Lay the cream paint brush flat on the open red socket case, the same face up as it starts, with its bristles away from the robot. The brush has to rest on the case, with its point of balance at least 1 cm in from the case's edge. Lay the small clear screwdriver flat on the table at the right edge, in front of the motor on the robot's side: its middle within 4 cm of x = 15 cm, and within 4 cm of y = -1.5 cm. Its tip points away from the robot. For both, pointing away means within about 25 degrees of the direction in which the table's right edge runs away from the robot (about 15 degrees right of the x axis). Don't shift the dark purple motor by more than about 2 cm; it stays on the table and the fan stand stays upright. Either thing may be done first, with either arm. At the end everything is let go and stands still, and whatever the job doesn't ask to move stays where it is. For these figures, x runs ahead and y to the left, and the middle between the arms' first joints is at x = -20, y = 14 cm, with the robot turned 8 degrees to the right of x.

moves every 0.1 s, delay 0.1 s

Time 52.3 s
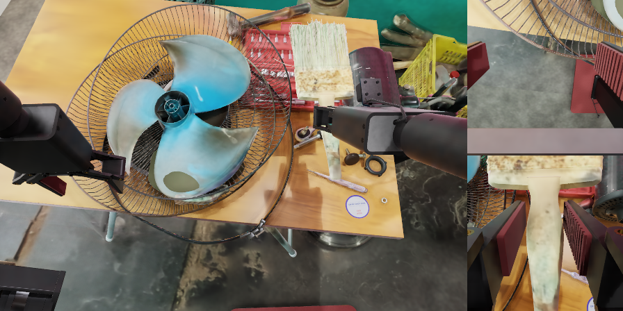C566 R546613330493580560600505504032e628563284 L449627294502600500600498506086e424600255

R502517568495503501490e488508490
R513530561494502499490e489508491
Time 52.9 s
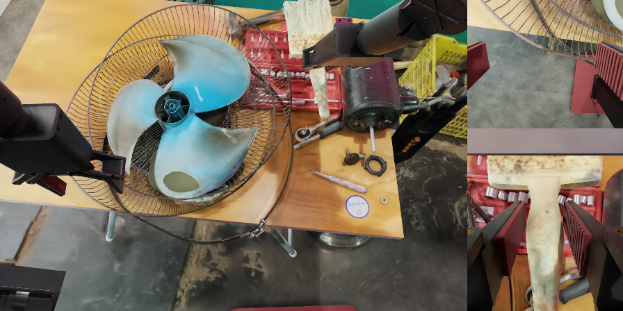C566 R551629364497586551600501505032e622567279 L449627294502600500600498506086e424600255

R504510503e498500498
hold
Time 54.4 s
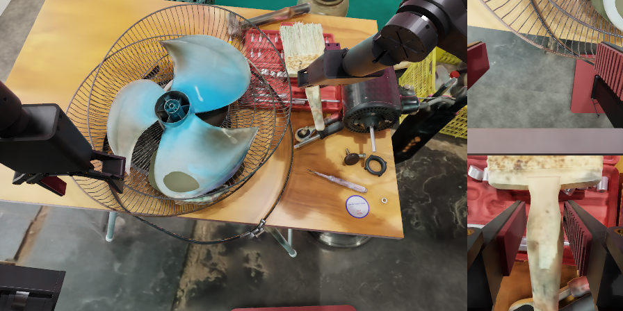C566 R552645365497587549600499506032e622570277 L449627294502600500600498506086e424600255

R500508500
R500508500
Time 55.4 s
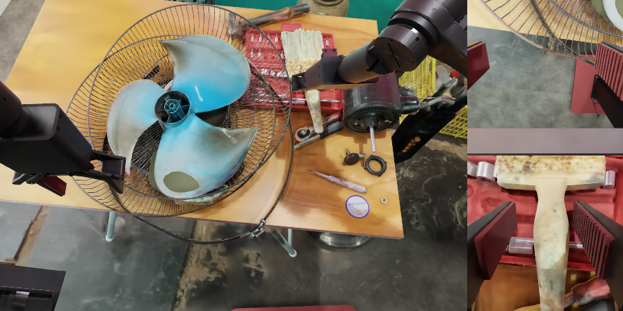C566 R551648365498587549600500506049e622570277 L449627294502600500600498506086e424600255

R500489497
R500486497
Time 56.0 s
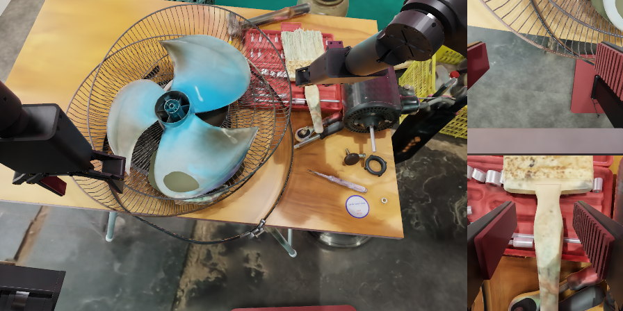C566 R552641363498587549600499506049e623569278 L449627294502600500600498506086e424600255

R497489497500500500476e503492505
R495486498500499501484e502491506
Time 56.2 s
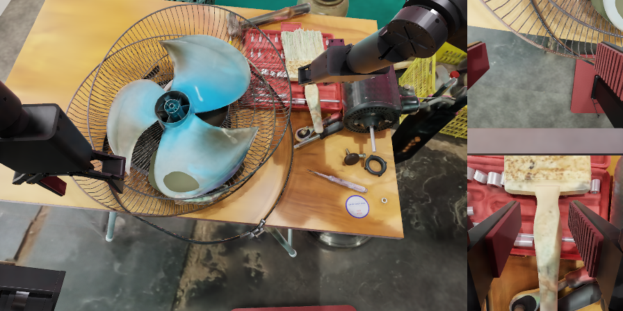C566 R552639363498587549600499505032e623569278 L449627294502600500600498506086e424600255

R496486498
R496486498
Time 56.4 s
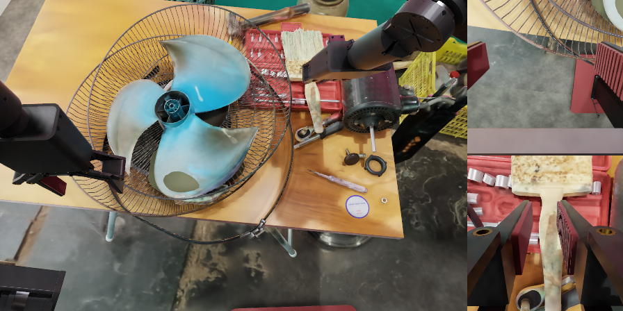C566 R551637362497587549600500506022e623567279 L449627294502600500600498506086e424600255

R496486497
R496486497
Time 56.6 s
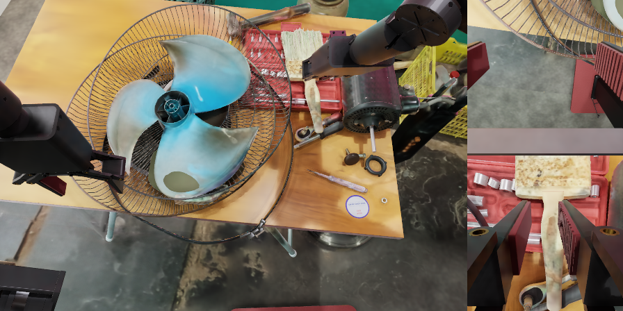C566 R550634362497587549600500506023e623566280 L449627294502600500600498506086e424600255

R497492498
R498497499
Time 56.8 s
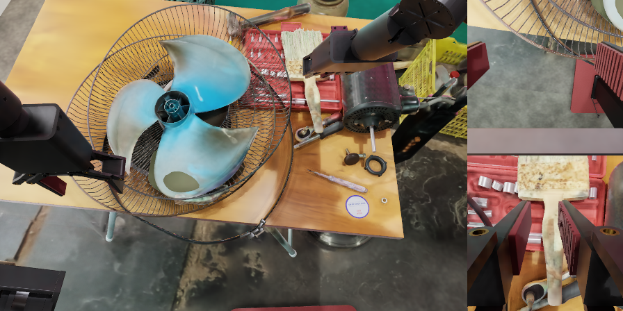C566 R550631362497587549600500505023e623565280 L449627294502600500600498506086e424600255

hold
hold
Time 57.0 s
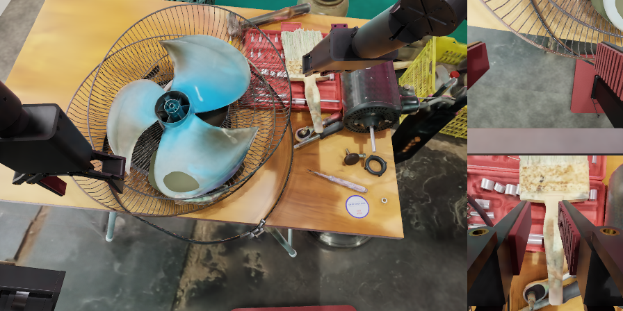C566 R550630362497587549600500506023e622564280 L449627294502600500600498506086e424600255

hold
R500501498499499499500e500499500
R499503492498495497500e502499501
R497507484496489496500e506500504
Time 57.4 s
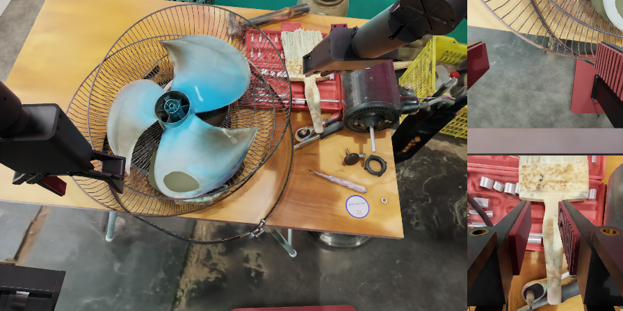C566 R550631361497587549600499507023e622564280 L449627294502600500600498506086e424600255

R497510476494483494500e509500506
R498512469492480493500e510499507
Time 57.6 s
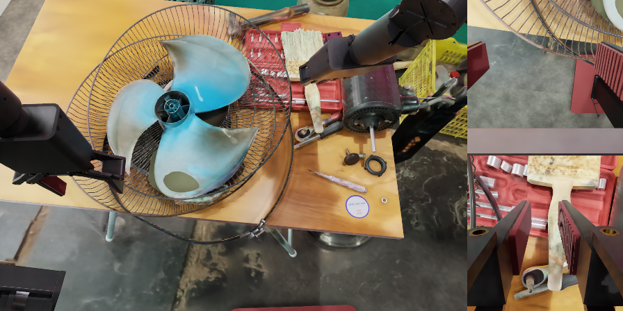C566 R548633356496589545598496518023e623564281 L449627294502600500600498506086e424600255

R500514464490476492500e511498507
R503515459489473491500e513498508
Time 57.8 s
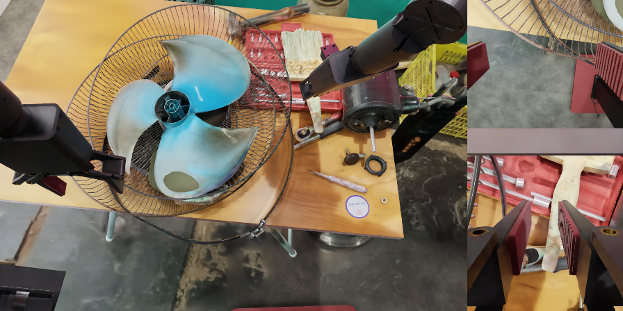C566 R548636349494592538593491535023e626564282 L449627294502600500600498506086e424600255

R507515455489472492500e514498508
R510516451488472492500e515498508
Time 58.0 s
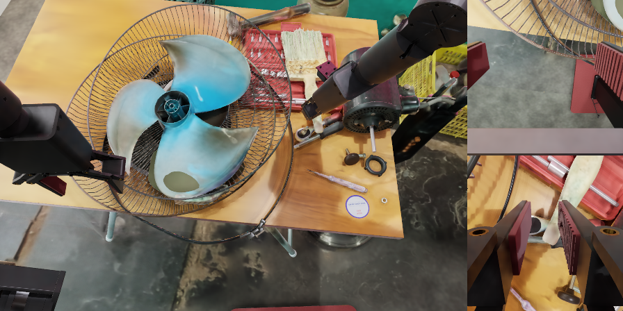C566 R549639340493595529583489555023e628563284 L449627294502600500600498506086e424600255

R512514451488472492500e513497507
R516513454488474493500e513497507
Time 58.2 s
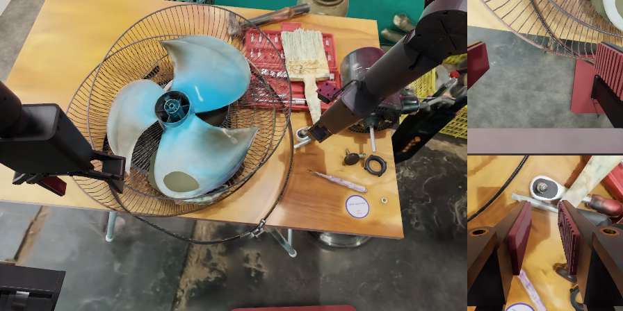C566 R552642329494598520568489572023e632563286 L449627294502600500600498506086e424600255

R517510459489477495500e513497507
R516507465490480496500e511498505
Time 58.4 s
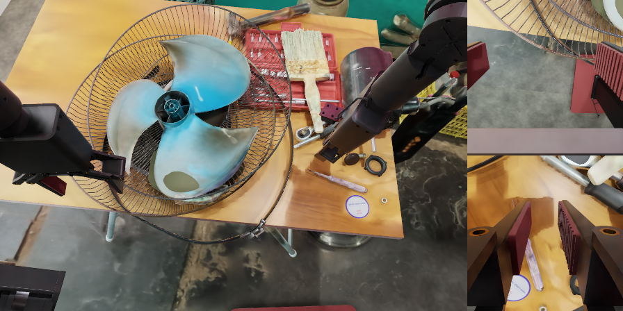C566 R555645320497599510553493585023e634563287 L449627294502600500600498506086e424600255

R514505474492485497500e507498503
R509503485496492498500e504499502
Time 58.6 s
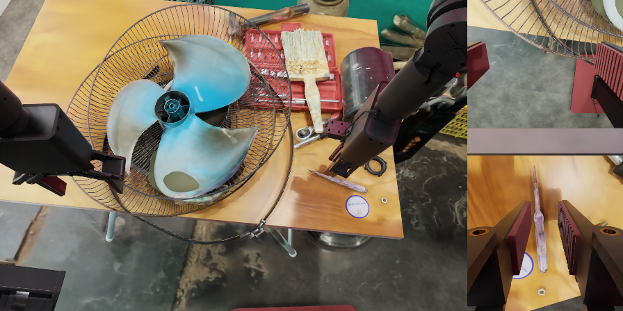C566 R559646313499600503540498592023e636562288 L449627294502600500600498506086e424600255

R503501495499497499500e501499501
hold
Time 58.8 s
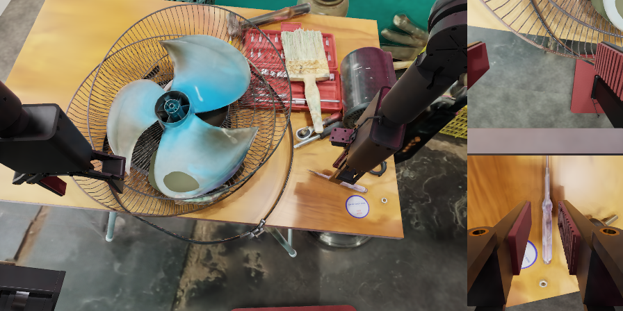C566 R560647311500600501536499593023e637562289 L449627294502600500600498506086e424600255

hold
hold
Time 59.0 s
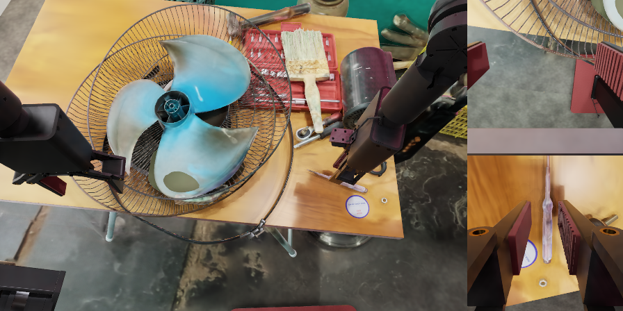C566 R560647311500600501535499593023e637562289 L449627294502600500600498506086e424600255

hold
R504504499
R508509498
R510512498
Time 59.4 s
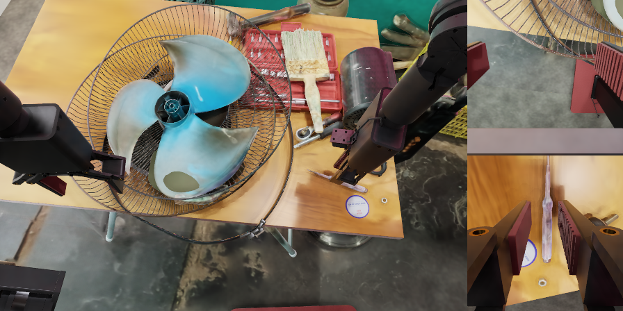C566 R561647310500600501535499594023e638563289 L449627294502600500600498506086e424600255

R510512497
R509511497
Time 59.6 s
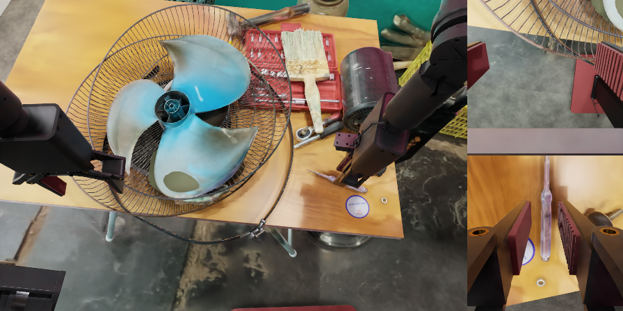C566 R563650310500600501535499594023e640564289 L449627294502600500600498506086e424600255

R506508498
R504510499
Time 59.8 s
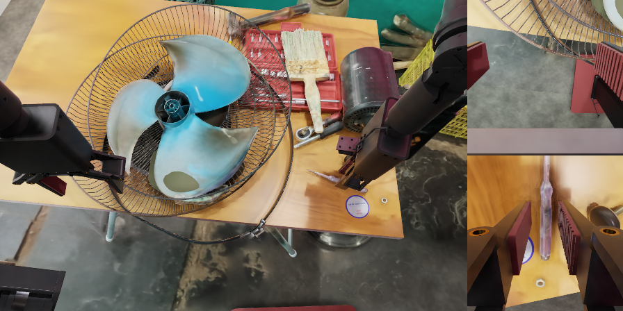C566 R565652309500600501534499594023e642566290 L449627294502600500600498506086e424600255

R503512499
R503510499
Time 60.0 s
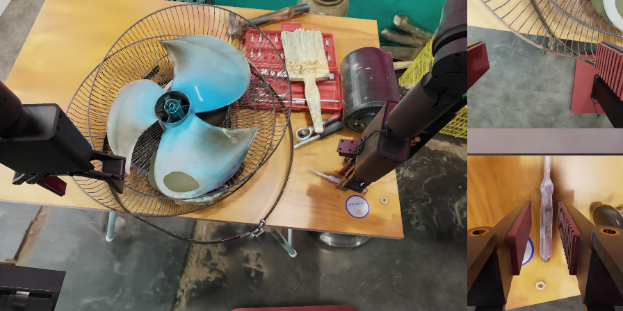C566 R565654309500600501534499594023e643567289 L449627294502600500600498506086e424600255

R502507500
R500506501
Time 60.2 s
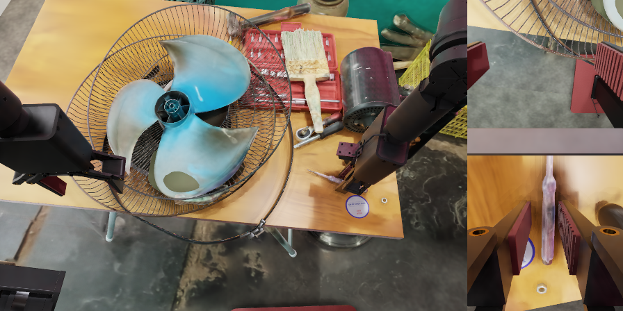C566 R566656308500600501534500594023e643568289 L449627294502600500600498506086e424600255

R500503500500501500476
R500501500500501500476
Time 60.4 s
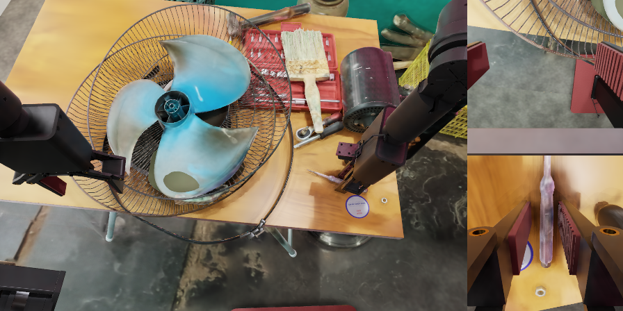C566 R566656308500600500535500594014e643568289 L449627294502600500600498506086e424600255

R501501501500500500486
R501501501500500500491
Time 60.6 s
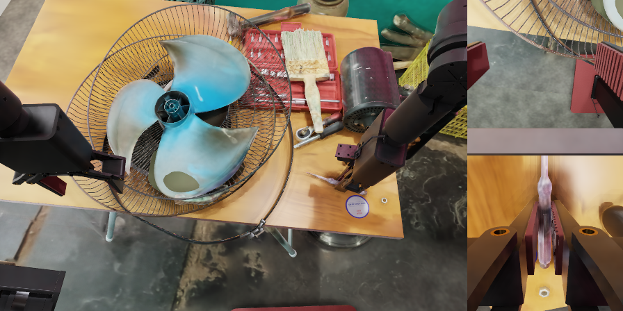C566 R565656308500600500535500594010e643568289 L449627294502600500600498506086e424600255

R501501501500500500491
R501501501500500500491
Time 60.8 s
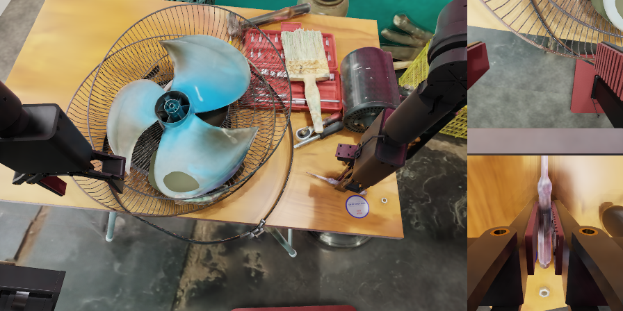C566 R566656308499600500535500594010e643568289 L449627294502600500600498506086e424600255

R500495501
R500488501
R500486501
R500489501
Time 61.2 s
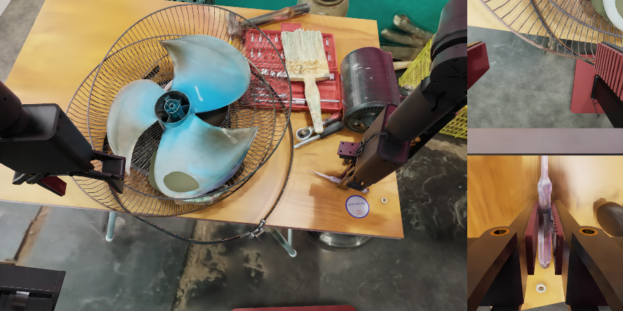C566 R566654309500600501535499594010e643567290 L449627294502600500600498506086e424600255

R502490499
R504488498
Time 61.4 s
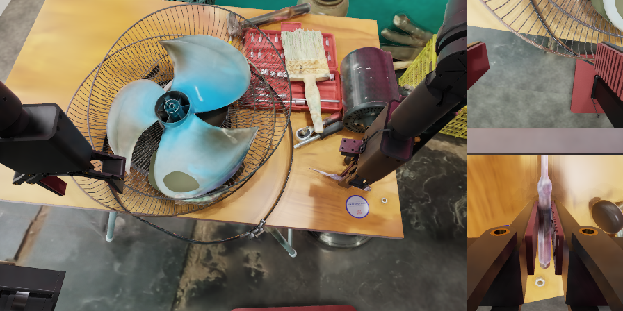C566 R566652309500600501535499594010e644566290 L449627294502600500600498506086e424600255

R504487498
R503489498
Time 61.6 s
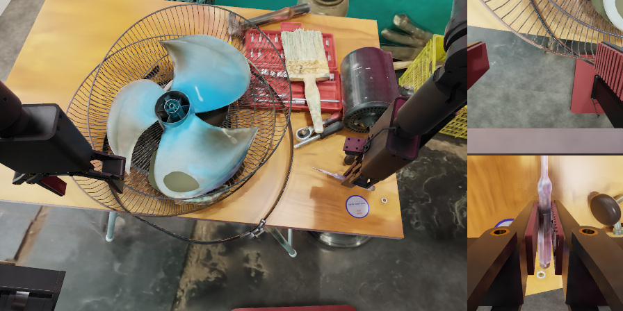C566 R567650308500600501535499594010e645566291 L449627294502600500600498506086e424600255

R502494499
hold
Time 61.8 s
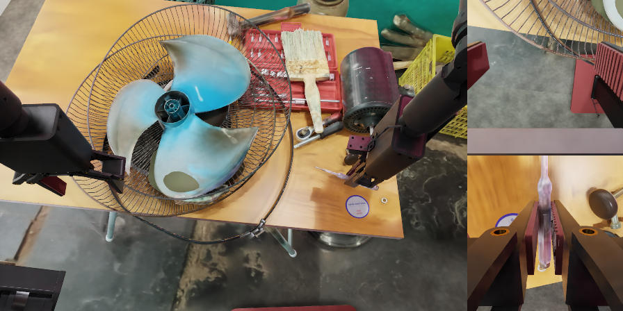C566 R568648308500600501535499594010e645565291 L449627294502600500600498506086e424600255

hold
hold
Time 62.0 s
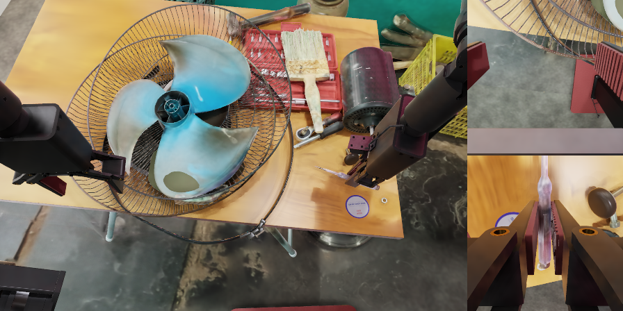C566 R568648308500600501535499594010e645565291 L449627294502600500600498506086e424600255

hold
R499501497500501500491e499503499
R499503489500505500491e498513495
R498505481500510500491e497526489
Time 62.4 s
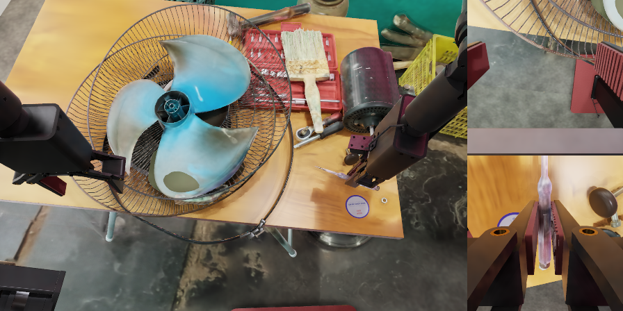C566 R568647307500600501537499593010e645566291 L449627294502600500600498506086e424600255

R498506475500516501491e495537483
R501504475500522501491e496544477
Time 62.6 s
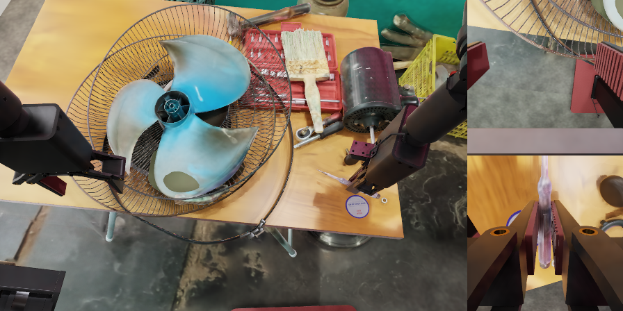C566 R568648303500600501547499588010e645572288 L449627294502600500600498506086e424600255

R506502478501527502491e496547471
R514502484501534503491e499549466
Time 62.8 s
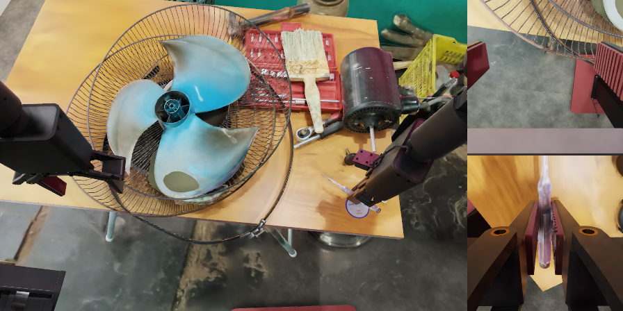C566 R569649298499600503567499574010e644584281 L449627294502600500600498506086e424600255

R522501489500540503491e499546463
R531502492499542501491e499541462
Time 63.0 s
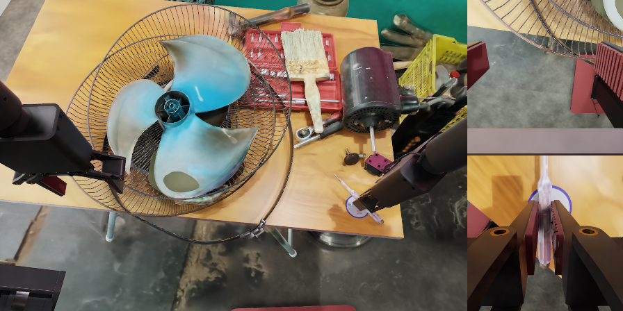C566 R572649296498600503582500558010e644591276 L449627294502600500600498506086e424600255

R537503493498541500491e500535464
R538504493497538500491e501528468
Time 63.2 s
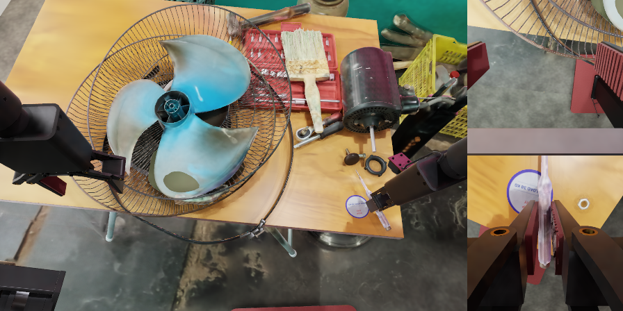C566 R579649295498600504596500529010e644599269 L449627294502600500600498506086e424600255

R532505493497530499491e501520475
R520504494498517499491e500512484
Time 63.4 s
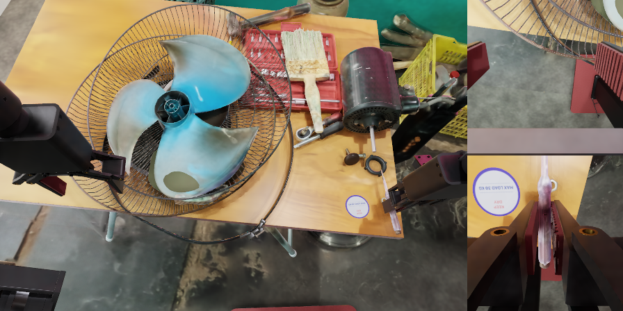C566 R587649294499600502600501503010e645604263 L449627294502600500600498506086e424600255

R508502497499506500491e500505493
hold
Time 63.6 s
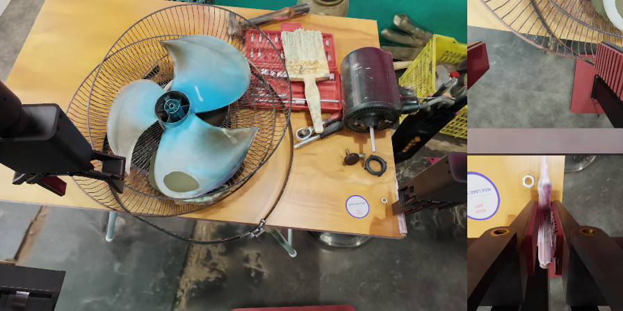C566 R590650293500600501600500493010e645606260 L449627294502600500600498506086e424600255

hold
hold
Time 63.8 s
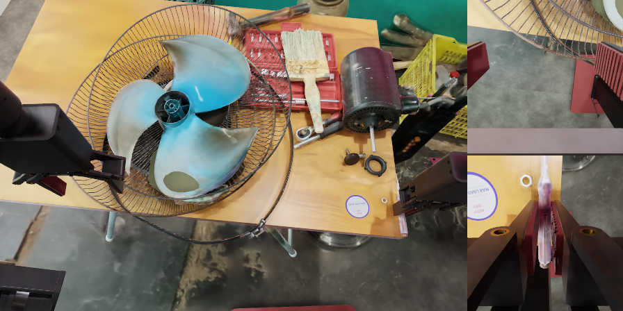C566 R591650293500600501600500493010e645607259 L449627294502600500600498506086e424600255

hold
R500506500
R500512500
R500513500
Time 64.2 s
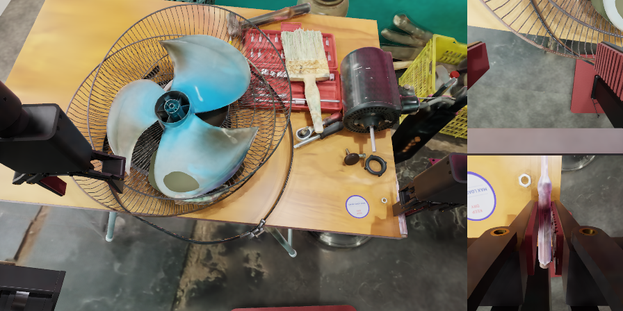C566 R591651293500600501600500492010e645607259 L449627294502600500600498506086e424600255

R500512500e510501503
R500508500e510499506
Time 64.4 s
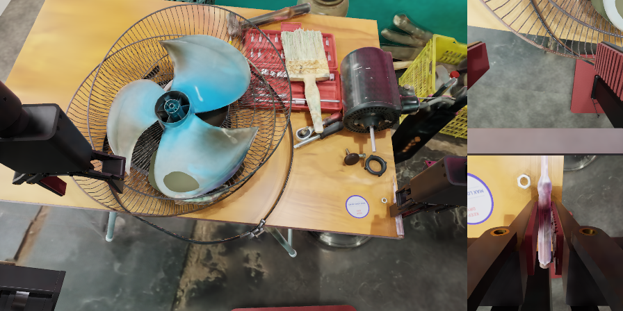C566 R590654293499600500600501492010e647608258 L449627294502600500600498506086e424600255

R502506500
R501506500
